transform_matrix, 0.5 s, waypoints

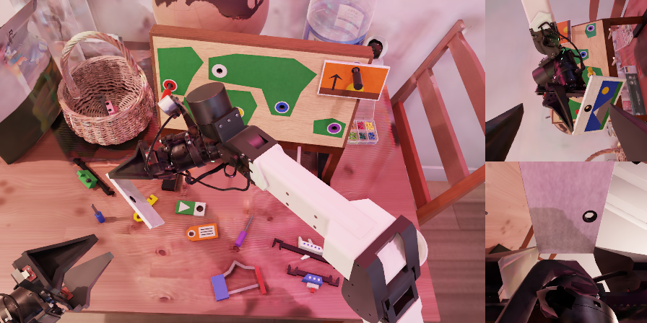R 328 176 262, -24 94 -26, -48 11 87, 67. L 190 187 293, 69 -72 3, 7 2 -100, 85. Camera 0 4 849, 52 -3 -85, -1 -100 3
right matrix: -0.842 -0.482 -0.240 0.328 -0.332 0.114 0.936 0.176 -0.424 0.868 -0.257 0.262; gripper: 0.067
left matrix: -0.718 0.067 0.693 0.190 -0.694 0.016 -0.720 0.187 -0.059 -0.998 0.035 0.293; gripper: 0.085

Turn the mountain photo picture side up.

right matrix: -0.936 -0.212 -0.282 0.306 -0.284 -0.020 0.958 0.186 -0.209 0.977 -0.041 0.295; gripper: 0.027
left matrix: -0.701 0.072 0.710 0.202 -0.711 0.019 -0.703 0.181 -0.064 -0.997 0.038 0.294; gripper: 0.086
